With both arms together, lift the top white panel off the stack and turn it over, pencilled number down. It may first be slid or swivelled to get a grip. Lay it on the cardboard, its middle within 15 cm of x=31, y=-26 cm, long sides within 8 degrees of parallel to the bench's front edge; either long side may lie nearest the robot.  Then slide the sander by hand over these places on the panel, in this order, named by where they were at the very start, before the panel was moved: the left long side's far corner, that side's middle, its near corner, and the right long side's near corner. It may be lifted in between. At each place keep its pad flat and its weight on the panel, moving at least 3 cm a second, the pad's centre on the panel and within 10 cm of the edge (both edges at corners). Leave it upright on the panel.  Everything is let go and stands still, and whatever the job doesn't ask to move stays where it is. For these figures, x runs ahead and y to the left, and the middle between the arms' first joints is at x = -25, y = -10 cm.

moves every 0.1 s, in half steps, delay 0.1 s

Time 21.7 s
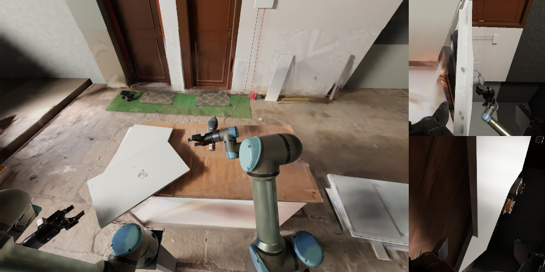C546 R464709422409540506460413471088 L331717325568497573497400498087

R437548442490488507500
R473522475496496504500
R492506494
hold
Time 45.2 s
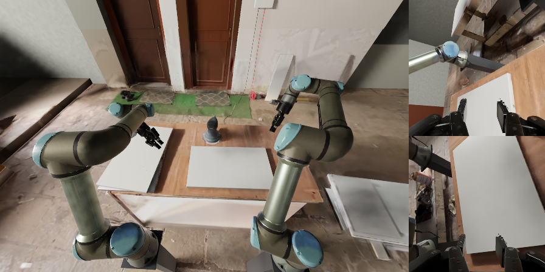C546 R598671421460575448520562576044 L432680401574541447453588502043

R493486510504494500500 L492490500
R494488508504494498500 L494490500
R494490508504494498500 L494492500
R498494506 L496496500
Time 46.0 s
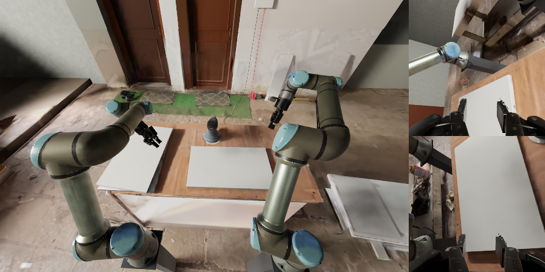C546 R596668423463577449517560579044 L430677400574541447453588502043

L494492500
L496494500
R500500500 L494494500
L496496500
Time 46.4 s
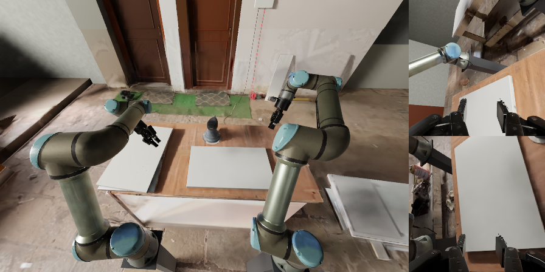C546 R596668423463577449517560578044 L429676400574541447453588502043

L496496500
R500500502 L496496500
L496494500
R500500502502498500500 L496494500
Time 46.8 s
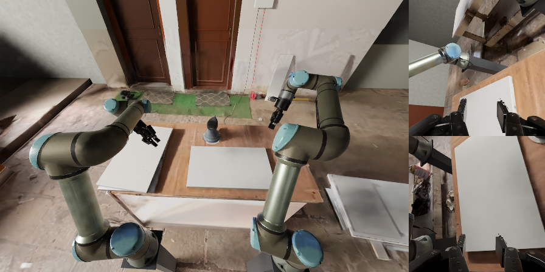C546 R596668423463577449517560578044 L428675400574541447453588502043

R500498500 L498496500
L496496500
L496496500
L496494500
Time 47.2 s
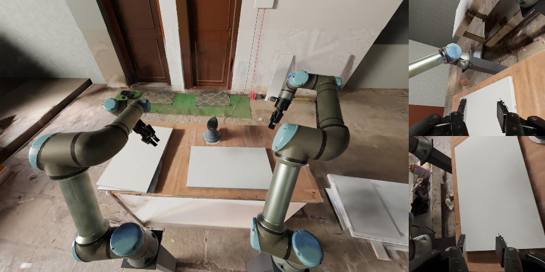C546 R596668423463578449516559579044 L428674400574541447453588502043

L496496500
L496496500
hold
hold
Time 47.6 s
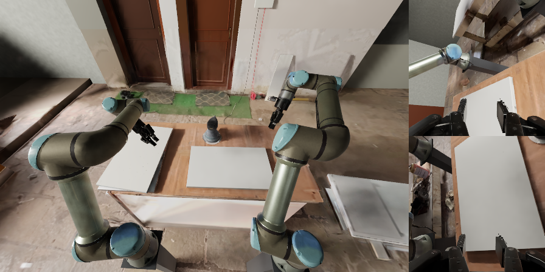C546 R596667423463578449516559579044 L427673400574541447453588502043

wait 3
R496504506502496500500
R483516521510486501500
R462536542522468501500
R438556565532450502500
R413566581540434500500
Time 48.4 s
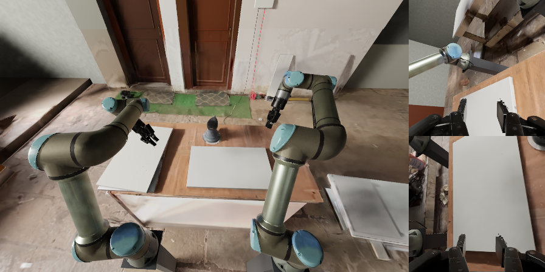C546 R592671428469582452506552585044 L427673400574541447453588502043

R390570598546424501500
R368568605550414499500
R348564608550408499500
R330556603550404495500
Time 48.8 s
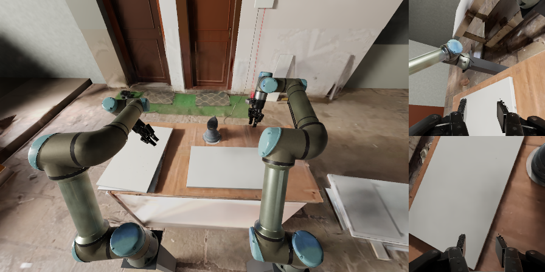C546 R568683448492596472455521587044 L427673400574541447453588502043

R317546594548406495500
R309536578546410493500
R314524562542418492500
R327516545536426492500
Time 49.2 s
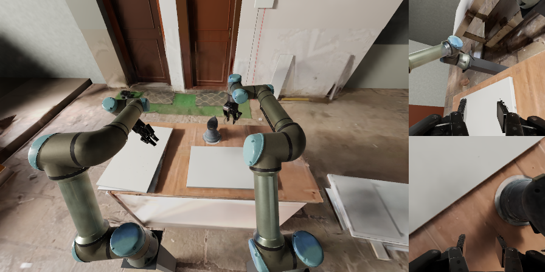C546 R539688462503600498418503557044 L427673400574541447453588502043

R352510532531440492500
R383508518522454493500
R427506508514472495500
R468506502506488498500
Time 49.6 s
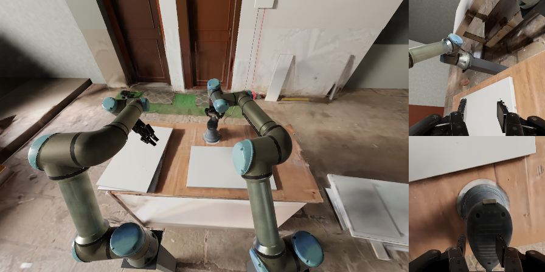C546 R513689468504598519403500524044 L427673400574541447453588502043

R494508500
R500508498
R500506498
hold
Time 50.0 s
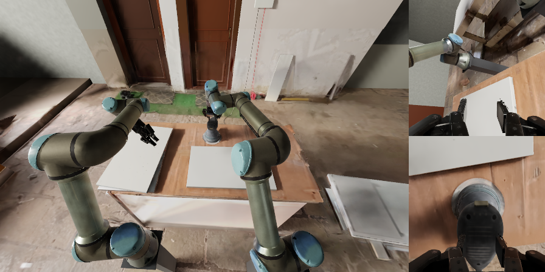C546 R511689468504598521402500521044 L427673400574541447453588502043

hold
R502514502498500500540
R502526504498502500540
R502536504498504498540
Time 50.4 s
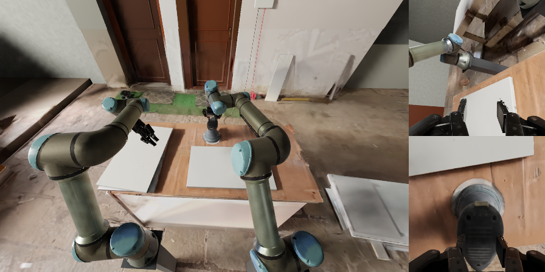C546 R511691468504598520402500521052 L427673400574541447453588502043

R504536506500504498529
R504534506500502500516
R502532504
R502526504
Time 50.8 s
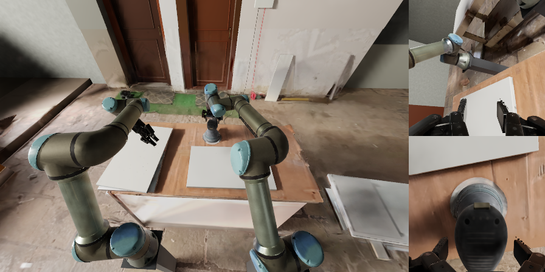C546 R511696469504598520403500523087 L427673400574541447453588502043

R504526504
R504524504
R504524504
R504522504
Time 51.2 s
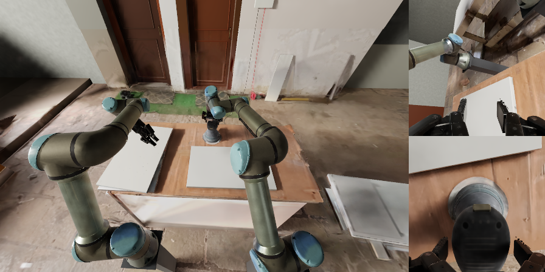C546 R511700469504598520403500523087 L427673400574541447453588502043

R504520504
R504518504
R504518502
R502516502
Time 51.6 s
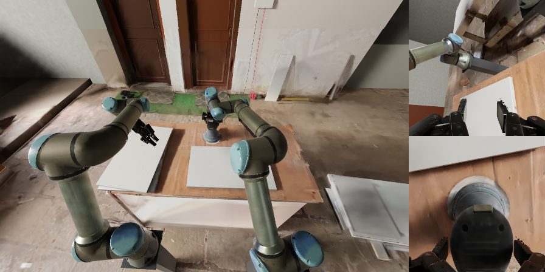C546 R511702470504598520403500523087 L427673400574541447453588502043

R502516502
R502514504
R504514504
R504512502
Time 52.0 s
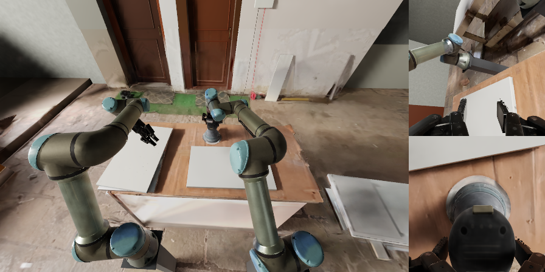C546 R511704470505598520403500523087 L427673400574541447453588502043

R504510502
R502512500
R502512502
R502512502
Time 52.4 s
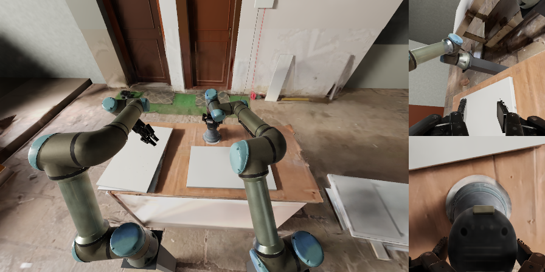C546 R511705471504598520403500523087 L427673400574541447453588502043

R502510502
R502508502
R504508502
R504510502
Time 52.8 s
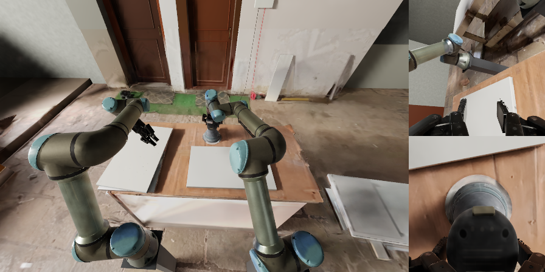C546 R511706471504598520403500523087 L427673400574541447453588502043

R504512502
R502512502
R502510502
R502508500
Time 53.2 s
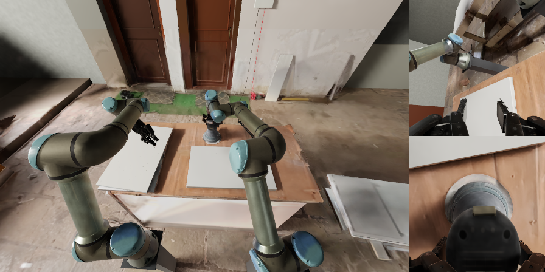C546 R511707471505598520403500523087 L427673400574541447453588502043

R502506500
R502504500
hold
hold
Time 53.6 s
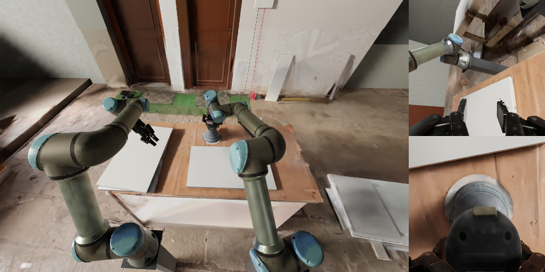C546 R511708471505598520403500523087 L427673400574541447453588502043

R502502500500500498460
R500500500500500500460
R500500500500500500460
R500500500500500500460
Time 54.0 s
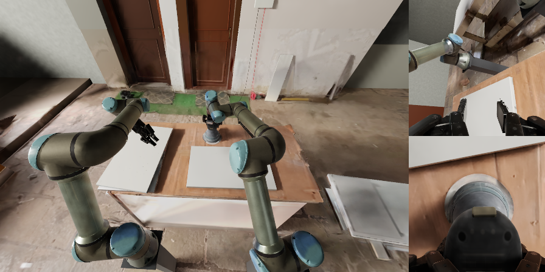C546 R512708471505598520403500523080 L427673400574541447453588502043

R500500500500500500460
R500500500500500500460
R502470496
R506442494
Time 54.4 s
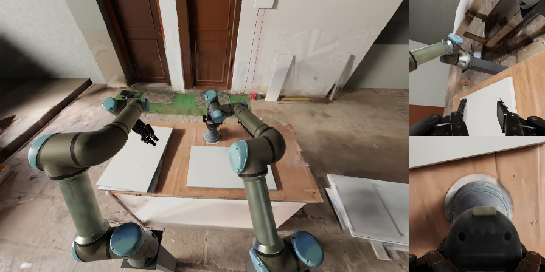C546 R512708471505598519403500523080 L427673400574541447453588502043

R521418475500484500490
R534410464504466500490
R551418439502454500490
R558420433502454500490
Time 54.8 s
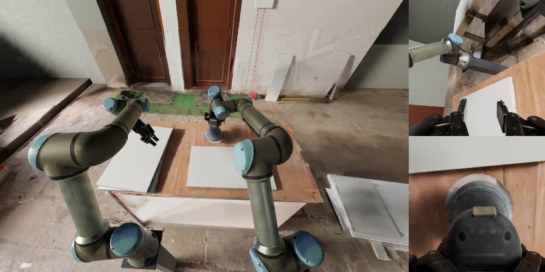C546 R517695464502598519400501506080 L427673400574541447453588502043

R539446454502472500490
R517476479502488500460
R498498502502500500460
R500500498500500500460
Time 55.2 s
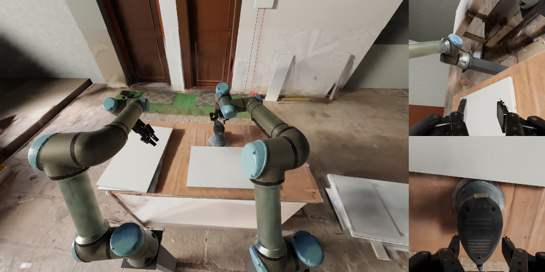C546 R522689458499598520400500494051 L427673400574541447453588502043

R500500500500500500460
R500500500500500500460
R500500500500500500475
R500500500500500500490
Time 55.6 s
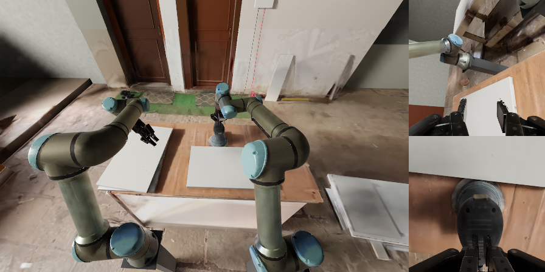C546 R522689458499598520400501494002 L427673400574541447453588502043

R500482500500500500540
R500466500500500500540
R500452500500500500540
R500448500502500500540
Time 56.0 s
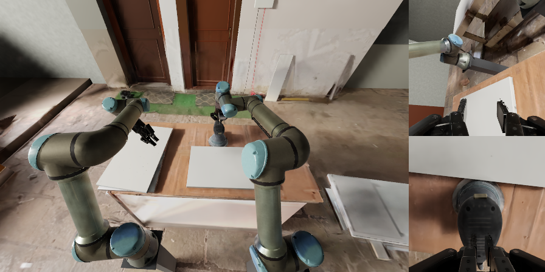C546 R522685458499598520400501494027 L427673400574541447453588502043

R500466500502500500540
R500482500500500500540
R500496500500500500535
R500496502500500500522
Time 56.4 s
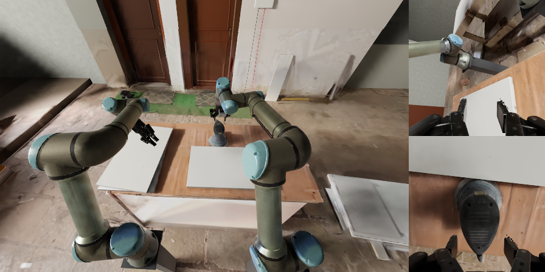C546 R522681458499598520400501494072 L427673400574541447453588502043

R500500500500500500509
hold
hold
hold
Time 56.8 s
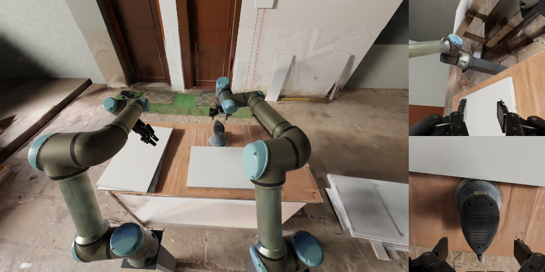C546 R522681458499598520400501494087 L427673400574541447453588502043

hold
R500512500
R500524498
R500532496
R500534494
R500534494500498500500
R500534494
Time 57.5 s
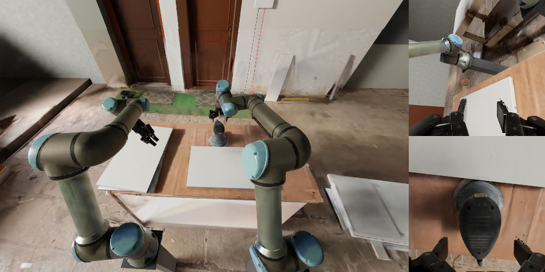C546 R522685458499598520400501494087 L427673400574541447453588502043

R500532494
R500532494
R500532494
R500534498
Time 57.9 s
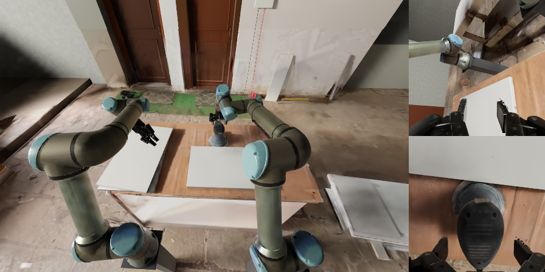C546 R522691457499598521400501494087 L427673400574541447453588502043

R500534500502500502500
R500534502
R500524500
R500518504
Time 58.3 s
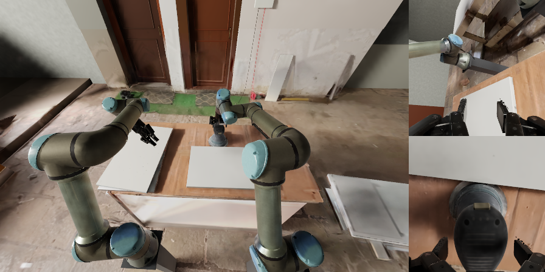C546 R522696457498598521400500494087 L427673400574541447453588502043

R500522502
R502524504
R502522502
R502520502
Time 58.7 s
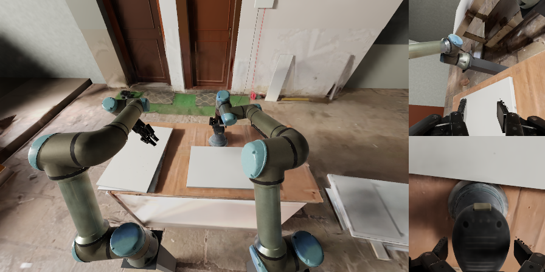C546 R522700458498598522400500494087 L427673400574541447453588502043

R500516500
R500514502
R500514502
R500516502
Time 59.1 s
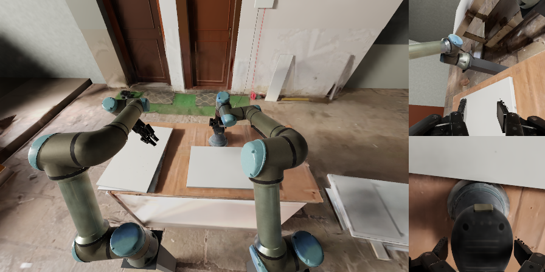C546 R522702458498598522400500494087 L427673400574541447453588502043

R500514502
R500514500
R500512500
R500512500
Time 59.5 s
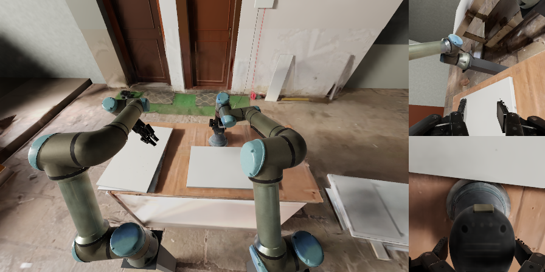C546 R522703459498598522400500494087 L427673400574541447453588502043

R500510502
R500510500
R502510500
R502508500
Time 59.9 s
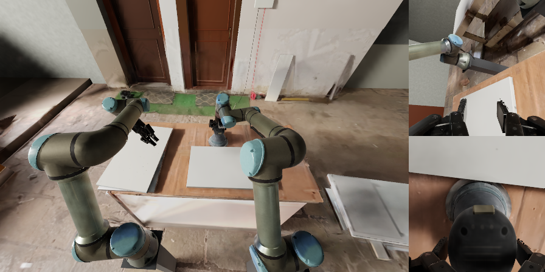C546 R522705459498598521400500494087 L427673400574541447453588502043

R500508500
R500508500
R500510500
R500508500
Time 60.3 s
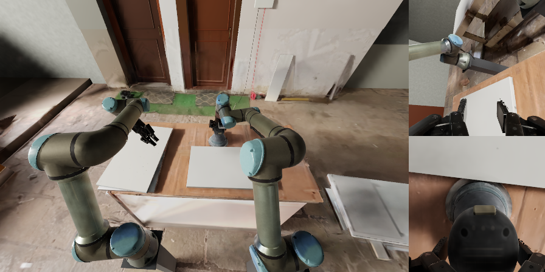C546 R522706459498598522400500494087 L427673400574541447453588502043

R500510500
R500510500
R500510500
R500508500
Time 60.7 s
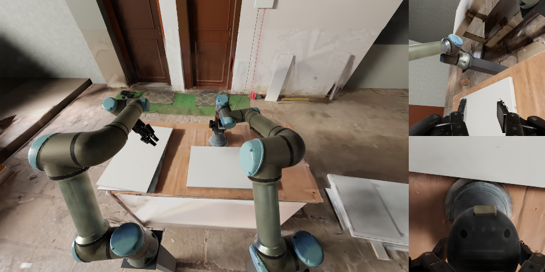C546 R522707459498598522400500494087 L427673400574541447453588502043

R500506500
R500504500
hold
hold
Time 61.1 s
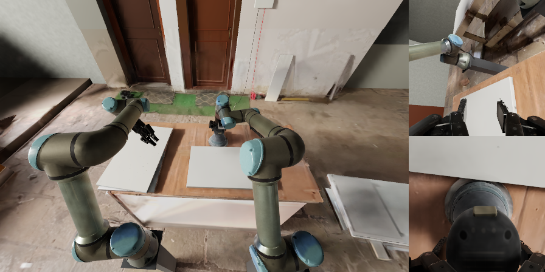C546 R522707459498598521400500494087 L427673400574541447453588502043

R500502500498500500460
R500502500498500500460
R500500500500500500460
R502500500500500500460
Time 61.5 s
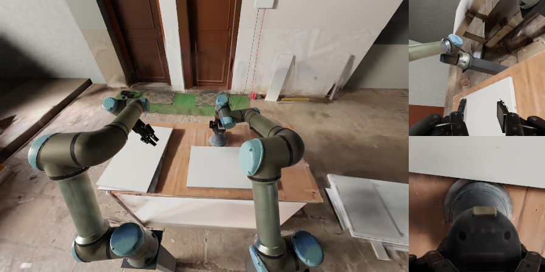C546 R522708459498598521400500493080 L427673400574541447453588502043

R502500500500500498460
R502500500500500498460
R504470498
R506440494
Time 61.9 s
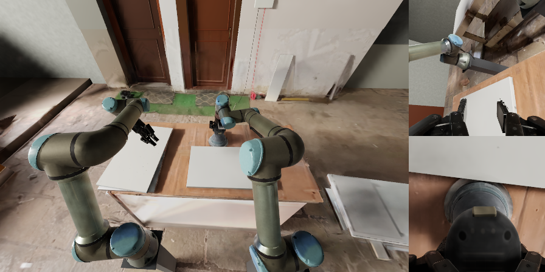C546 R522707459499598521400500493081 L427673400574541447453588502043

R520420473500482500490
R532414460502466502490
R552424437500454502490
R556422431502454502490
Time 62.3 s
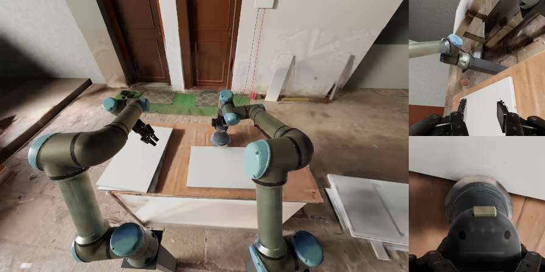C546 R527696454496598520402500481080 L427673400574541447453588502043

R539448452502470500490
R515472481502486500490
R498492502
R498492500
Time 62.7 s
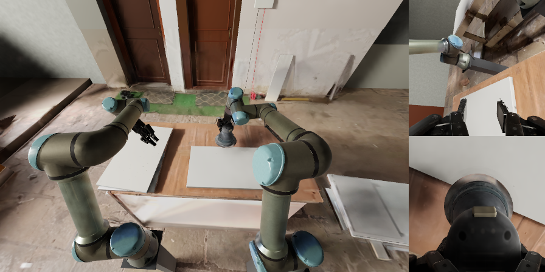C546 R533689446493598519406500465080 L427673400574541447453588502043

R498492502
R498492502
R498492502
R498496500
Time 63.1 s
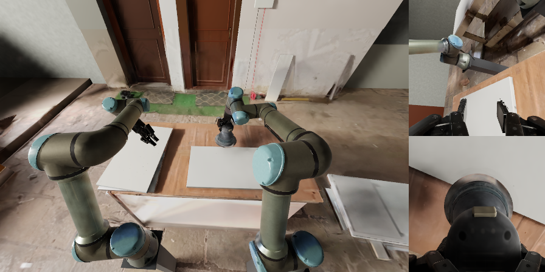C546 R533689446493598519406500465080 L427673400574541447453588502043

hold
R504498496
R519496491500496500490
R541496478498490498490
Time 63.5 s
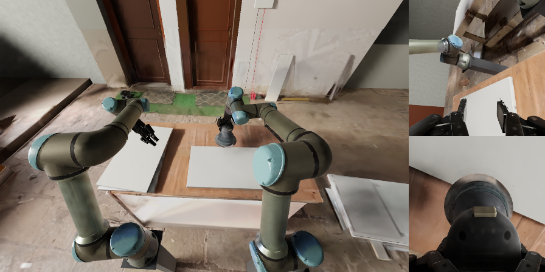C546 R533688446492598519407500464080 L427673400574541447453588502043

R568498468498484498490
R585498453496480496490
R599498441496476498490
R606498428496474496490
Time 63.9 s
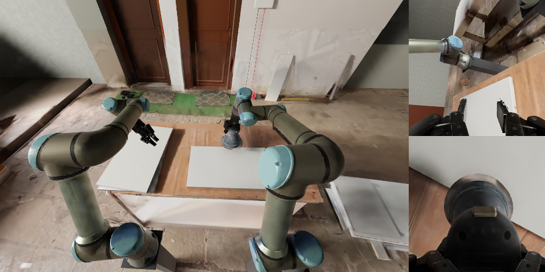C546 R547687438492598517412501453080 L427673400574541447453588502043

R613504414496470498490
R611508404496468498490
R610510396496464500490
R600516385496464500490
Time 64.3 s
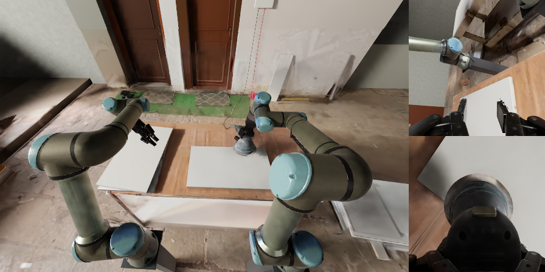C546 R567688422490599513423501436080 L427673400574541447453588502043

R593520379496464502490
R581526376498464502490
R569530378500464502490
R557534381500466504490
